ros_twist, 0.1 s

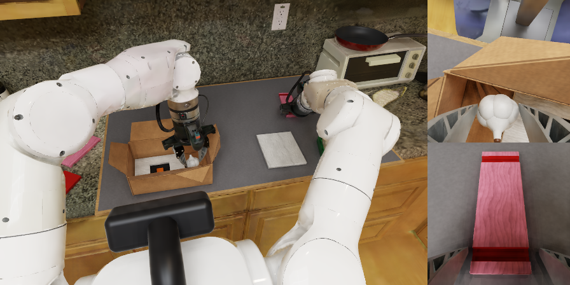R 657 -502 70, 63 -11 -77, -17 -99 0, 72. L 419 -74 148, -9 -3 -100, -26 97 -1, 40. Camera -118 -31 735, 71 -14 -69, -19 -98 0

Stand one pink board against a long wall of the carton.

right_twist: {linear: {x: 0.000, y: 0.000, z: 0.000}, angular: {x: 0.00, y: 0.00, z: 0.00}}
right_gripper: {position: 0.072}
left_twist: {linear: {x: -0.007, y: 0.009, z: -0.030}, angular: {x: 0.00, y: 0.00, z: 0.00}}
left_gripper: {position: 0.000}
